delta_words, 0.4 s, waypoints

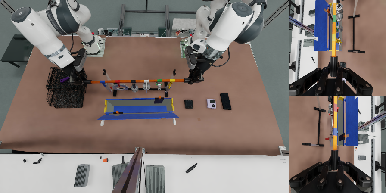R -338 607 281, 17 95 -25, 1 -26 -97, 27. L 260 600 291, -15 95 -26, 0 26 97, 27. Camera 1050, 0 95 31, 100 0 0

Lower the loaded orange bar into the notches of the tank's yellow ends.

R right 3 up 20 near 52 tipaway 0 close 27 L right 2 up 14 near 52 tipnear 1 tipleft 1 close 27
